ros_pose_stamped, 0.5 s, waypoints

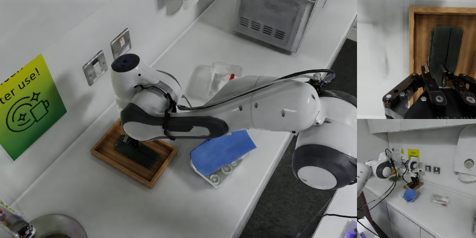R 741 131 41, -1 -1 -100, -12 99 -1, 23. Camera 293 520 940, 36 -47 -80, -80 -60 0
pose: {position: {x: 0.7408, y: 0.1307, z: 0.0408}, orientation: {x: 0.061, y: -0.998, z: 0.003, w: 0.005}}
gripper: {position: 0.0227}

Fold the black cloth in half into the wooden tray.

pose: {position: {x: 0.7366, y: 0.1309, z: 0.0925}, orientation: {x: 0.059, y: -0.998, z: -0.001, w: 0.006}}
gripper: {position: 0.0332}
